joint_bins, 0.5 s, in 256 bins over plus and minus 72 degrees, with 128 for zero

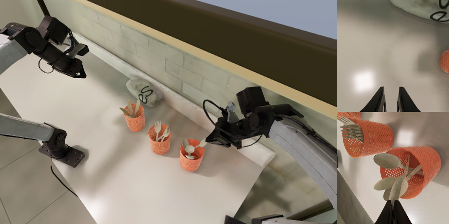R joints 33 75 63 -55 -33 28, 193 -166 193, -2 64 -77, 20 -75 -63, 4. L joints -3 62 76 -74 0 0, 239 389 267, 49 -2 -87, -5 -100 0, 15. Camera -171 -170 713, 61 26 -75, 39 -92 0

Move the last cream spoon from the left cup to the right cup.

129 129 124 129 129 129 0 128 128 128 128 128 128 40
